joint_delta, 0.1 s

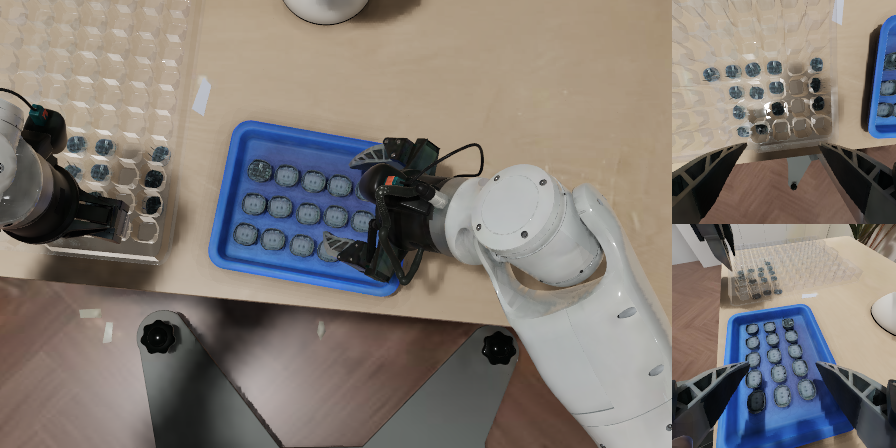R joints -61 -65 54 -86 -2 39 56, 467 0 70, 21 63 -74, 95 -32 0, 85. L joints 4 -34 18 -86 -134 59 39, 429 287 73, 0 -4 -100, -15 -99 4, 84. Camera 296 19 869, 18 -1 -98, 5 -100 2

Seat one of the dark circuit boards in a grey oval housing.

R500500500500501500500500 L460503545512484499505500
